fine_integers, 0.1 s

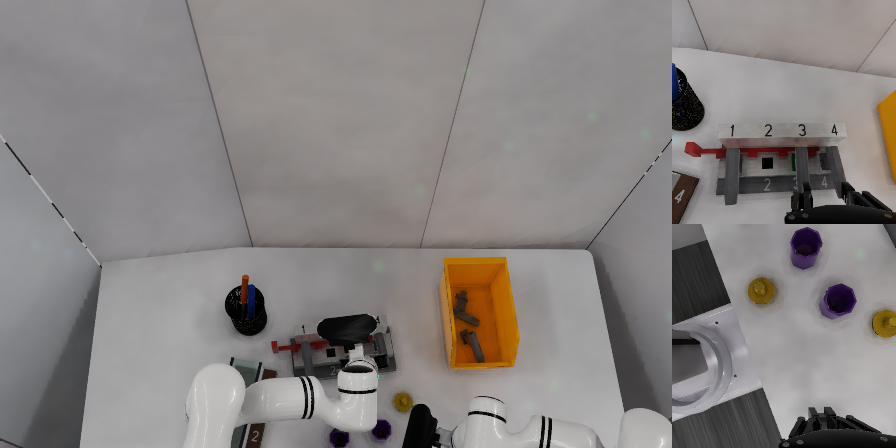R 222 -160 69, -4 3 -100, 94 -33 -4, 13. L 416 -12 146, 43 -9 -90, 4 -99 12, 33. Camera 56 58 1359, 48 -2 -88, -3 -100 0
22248,-16048,6950,-25280,-17924,252,1331,41649,-1171,14642,29569,1001,6586,3291

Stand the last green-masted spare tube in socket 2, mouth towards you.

23395,-16165,7531,-26154,-15585,765,0,40950,-1606,17762,27971,796,6552,3406
